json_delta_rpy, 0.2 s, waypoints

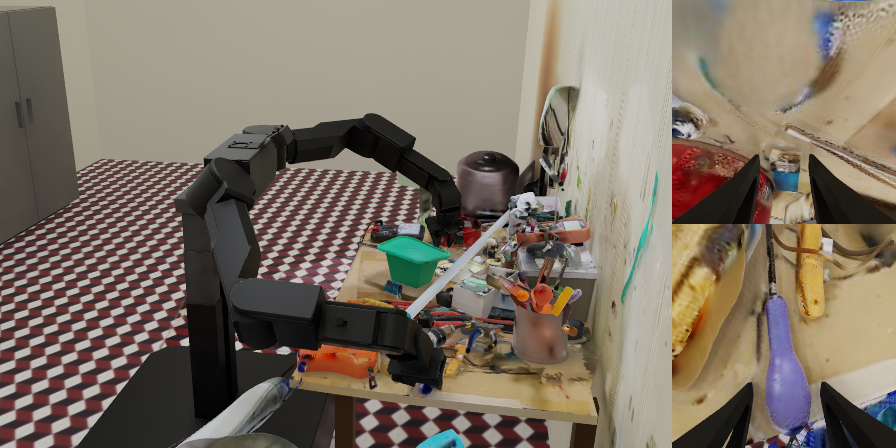R 593 -398 17, 26 47 -84, 95 -28 14, 53. L 608 369 17, -4 27 -96, -89 -44 -9, 38. Base. Camera 613 -1667 818, -15 93 -34, 99 16 0

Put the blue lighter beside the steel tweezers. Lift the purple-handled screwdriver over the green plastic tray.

{"right": {"position": {"x": -0.8, "y": 0.5, "z": -0.1}, "rotation": {"roll": -0.2, "pitch": 0.2, "yaw": -0.1}, "grip": 0.54}, "left": {"position": {"x": -0.5, "y": 0.2, "z": -1.0}, "rotation": {"roll": 0.1, "pitch": 0.0, "yaw": 0.0}, "grip": 0.39}}
